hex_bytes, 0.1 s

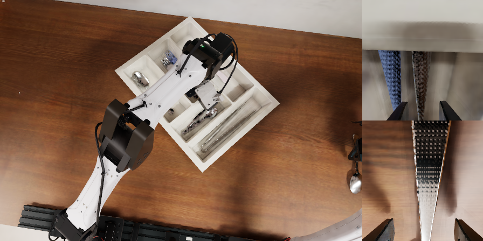R 558 726 78, -5 98 -17, 98 2 -18, 45. L 31 698 314, -14 97 22, -74 4 -67, 24. Camera 747, 0 96 27, 100 0 0

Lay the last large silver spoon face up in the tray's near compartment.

80480682780080080081E7F580B7D47F1802804C1B
